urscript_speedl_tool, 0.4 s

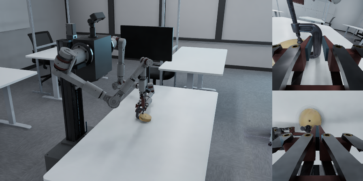R 51 729 1714, 1 100 -1, -35 -1 -94, 0. L 16 804 1766, -37 12 -92, -92 -18 35, 21. Camera 865, 0 34 94, 100 0 0

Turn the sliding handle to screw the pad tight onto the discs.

speedl(in_tool([-0.039, -0.026, -0.009, 0.00, 0.00, 0.00]), a=5) # right
rq_move(255) # right
speedl(in_tool([0.000, 0.000, 0.001, 0.00, 0.00, 0.00]), a=5) # left
rq_move(255) # left
